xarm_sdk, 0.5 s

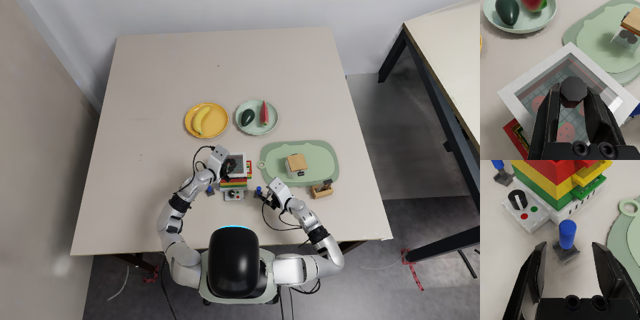R 306 -95 69, 57 65 -50, 75 -66 -1, 44. L 395 24 142, 64 -58 -50, -68 -74 -1, 22. Camera -99 -18 1095, 47 1 -88, 1 -100 -1
right.set_servo_cartesian([305.8, -95.2, 69.0, -179.0, -60.0, 47.8])
right.set_gripper_position(452)
left.set_servo_cartesian([394.6, 24.3, 141.9, -179.4, -60.2, -43.0])
left.set_gripper_position(226)

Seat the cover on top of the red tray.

right.set_servo_cartesian([305.9, -95.1, 68.8, -179.0, -59.9, 47.8])
right.set_gripper_position(450)
left.set_servo_cartesian([395.6, 23.6, 131.7, -180.2, -60.0, -42.2])
left.set_gripper_position(0)
